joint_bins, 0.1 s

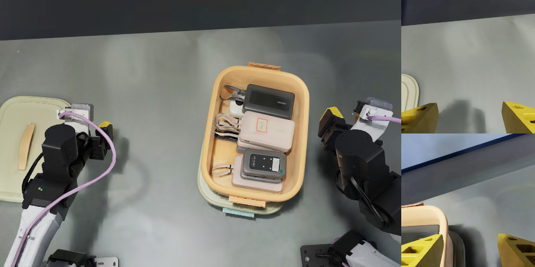R joints 35 55 73 -52 40 33, 267 -285 355, 89 -17 -43, -26 -95 -15, 48. L joints -13 61 46 -19 0 -5, 333 264 209, 81 -18 -56, -18 -98 7, 54. Camera -13 27 1118, 32 -2 -95, -6 -100 0

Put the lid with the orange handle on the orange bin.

126 126 127 128 127 127 134 139 127 121 135 136 133 146
